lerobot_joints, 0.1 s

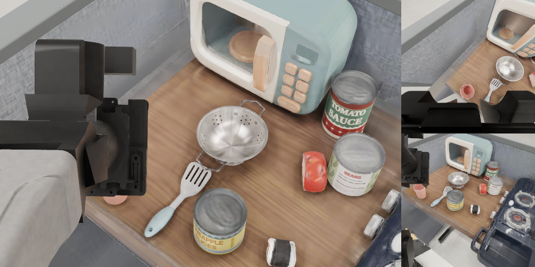R joints 39 60 33 -25 0 0, 196 158 79, 49 39 -78, 62 -78 0, 57. Camera 8 -142 615, 46 39 -80, 64 -77 0
{"j1.pos": 39.0, "j2.pos": 59.6, "j3.pos": 33.4, "j4.pos": -24.9, "j5.pos": 0.4, "j6.pos": 0.4, "grip.pos": 77}

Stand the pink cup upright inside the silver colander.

{"j1.pos": 39.3, "j2.pos": 66.0, "j3.pos": 31.6, "j4.pos": -17.0, "j5.pos": 0.2, "j6.pos": 0.3, "grip.pos": 77}
